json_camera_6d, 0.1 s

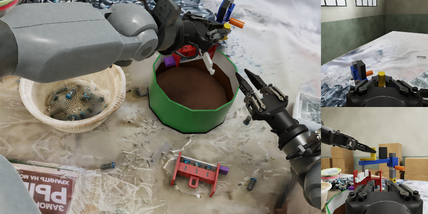R 192 -76 893, -49 -76 42, 86 -34 39, 27. L 147 -175 863, 71 -19 67, 56 73 -39, 16. Camera 851, 14 -56 -82
{"right": {"position": [0.192, -0.076, 0.893], "rotation": [0.150, -0.552, -0.820, 0.856, -0.342, 0.387], "gripper": 0.027}, "left": {"position": [0.147, -0.175, 0.863], "rotation": [0.414, -0.660, -0.627, 0.564, 0.727, -0.392], "gripper": 0.016}}

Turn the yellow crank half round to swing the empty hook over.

{"right": {"position": [0.192, -0.076, 0.893], "rotation": [0.149, -0.552, -0.820, 0.857, -0.341, 0.386], "gripper": 0.027}, "left": {"position": [0.147, -0.175, 0.863], "rotation": [0.415, -0.660, -0.627, 0.564, 0.727, -0.392], "gripper": 0.000}}
